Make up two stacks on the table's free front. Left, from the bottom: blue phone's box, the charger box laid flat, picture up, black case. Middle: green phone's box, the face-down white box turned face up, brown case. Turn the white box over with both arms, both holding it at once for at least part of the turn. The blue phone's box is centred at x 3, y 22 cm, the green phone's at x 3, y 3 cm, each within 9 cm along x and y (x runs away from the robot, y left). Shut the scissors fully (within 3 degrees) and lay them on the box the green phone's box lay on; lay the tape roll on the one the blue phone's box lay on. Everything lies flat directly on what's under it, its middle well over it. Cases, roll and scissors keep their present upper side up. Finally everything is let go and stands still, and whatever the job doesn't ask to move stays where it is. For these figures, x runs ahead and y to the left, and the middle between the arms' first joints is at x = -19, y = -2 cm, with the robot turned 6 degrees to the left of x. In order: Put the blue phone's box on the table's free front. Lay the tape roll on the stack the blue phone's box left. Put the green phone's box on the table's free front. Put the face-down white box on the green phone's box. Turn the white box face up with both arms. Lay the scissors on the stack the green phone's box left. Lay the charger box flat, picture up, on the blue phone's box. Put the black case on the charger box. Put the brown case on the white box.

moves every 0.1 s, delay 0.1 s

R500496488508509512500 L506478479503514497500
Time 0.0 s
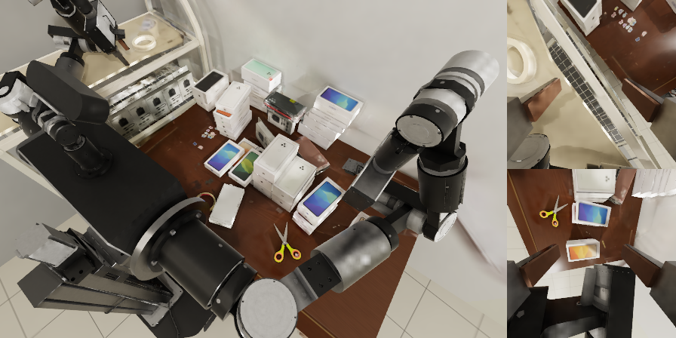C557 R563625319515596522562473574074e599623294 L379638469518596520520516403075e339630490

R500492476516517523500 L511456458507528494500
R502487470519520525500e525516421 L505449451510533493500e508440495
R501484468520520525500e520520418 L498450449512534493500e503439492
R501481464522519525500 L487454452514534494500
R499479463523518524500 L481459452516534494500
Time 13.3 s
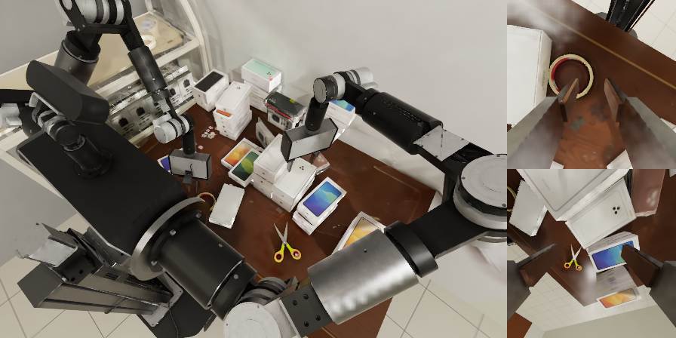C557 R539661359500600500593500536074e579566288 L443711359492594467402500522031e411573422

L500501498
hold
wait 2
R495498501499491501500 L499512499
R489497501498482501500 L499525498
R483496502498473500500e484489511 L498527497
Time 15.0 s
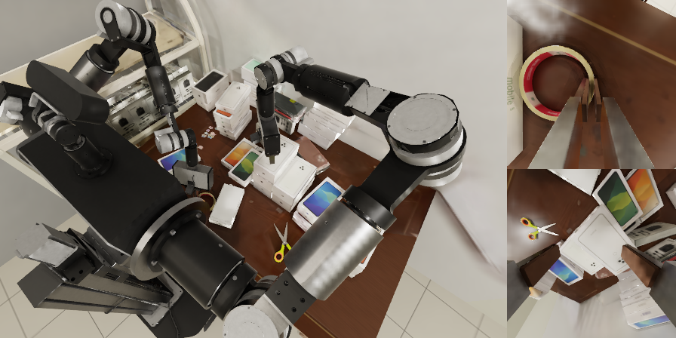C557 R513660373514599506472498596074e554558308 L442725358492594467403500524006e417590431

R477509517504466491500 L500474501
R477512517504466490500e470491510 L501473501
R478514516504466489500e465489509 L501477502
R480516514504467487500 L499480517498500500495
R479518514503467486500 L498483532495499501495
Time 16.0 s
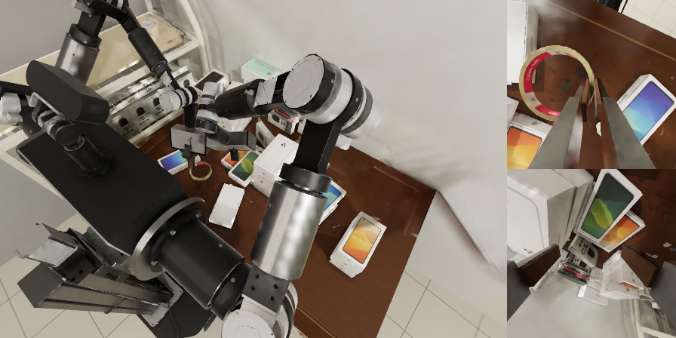C557 R491680388529584546405531505074e520559326 L437703390487592463403496525006e393580454

R485537500497471478500 L487488566504500500495e466482513
R486540497495473477500e474540537 L485487564504500499495
R487542494493475476500e525583561 L485487560502499497495
R484545491491477478500 L488490545501499497495
R483548488491479480500 L490494532500499498495e475498512
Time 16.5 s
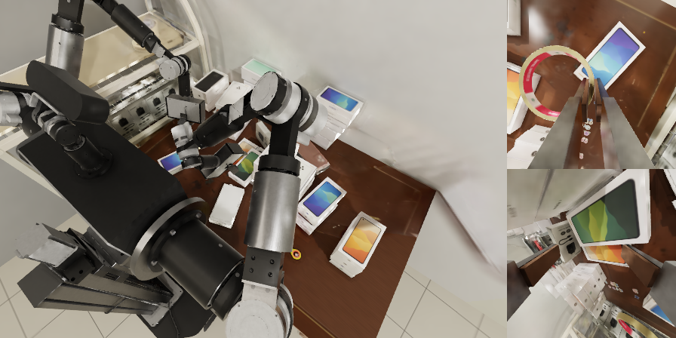C557 R485700387540573555437566459074e513584344 L432696420491594467403500524006e375574463

R488536490493484484500e525610530 L493498518e489497503
R489528491494489490500e513579513 L497501507
R495514496497495495500 L498503502
R497505498 L497503502
L497503502
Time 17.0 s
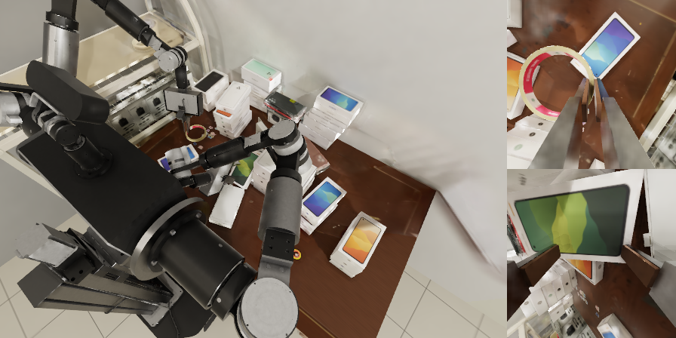C557 R482711384544569557458572445074e522621356 L431695424493594467403501524006e371572464

L497503502
L498502502
hold
hold
hold
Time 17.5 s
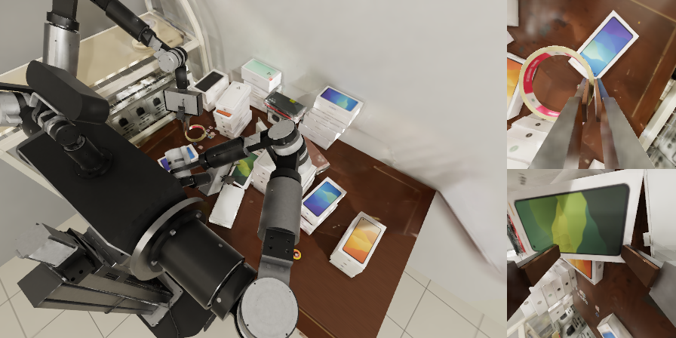C557 R482711384543569557458572445074e522621356 L430695425492594467403500524006e371573465

hold
R501497500
R502493501
R502491503
R502491503e508501499
R503491503e509502499
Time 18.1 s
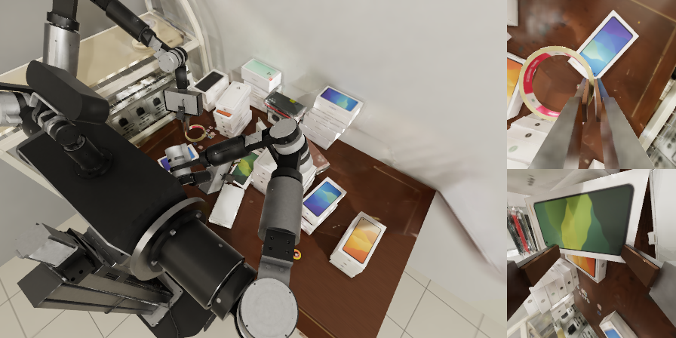C557 R482708385544569558459572445074e523619355 L430695425492594467403500524006e371573465

R502492502
R502492502
R502492503
R502491502
R501490501
